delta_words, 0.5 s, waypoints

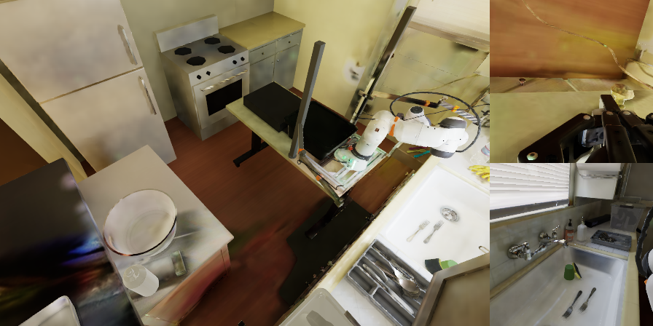R 1265 1284 1324, 35 90 26, 56 -42 71, 0. Camera 1348, 0 78 62, 100 0 0

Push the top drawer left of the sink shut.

R right 60 up 1 near 62 tipnear 9 cw 9 tipright 8 close 1
